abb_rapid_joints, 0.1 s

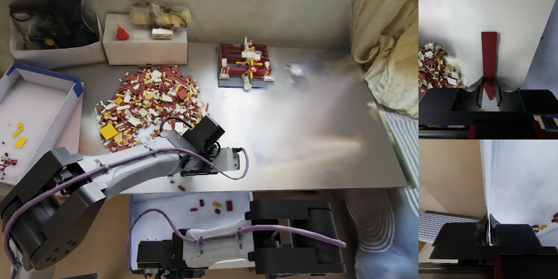R joints 82 117 56 -30 -8 -3, 17 -38 -69, -14 0 -99, 99 -9 -14, 3. L joints -54 120 82 -27 2 43, 287 -57 20, 22 -38 -90, -96 8 -27, 27. Camera 0 28 726, 45 -18 -88, -15 -98 12
T_ROB_R: MoveAbsJ [82.2,116.6,56.0,-30.3,-7.6,-3.2], vmax, fine, tool0;
T_ROB_R: g_MoveTo 3.5;
T_ROB_L: MoveAbsJ [-54.0,119.6,82.4,-27.1,2.2,43.2], vmax, fine, tool0;
T_ROB_L: g_MoveTo 27.0;

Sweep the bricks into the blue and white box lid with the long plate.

T_ROB_R: g_MoveTo 0.0;
T_ROB_L: MoveAbsJ [-56.2,115.0,75.6,-28.3,3.6,40.6], vmax, fine, tool0;
T_ROB_L: g_MoveTo 0.0;
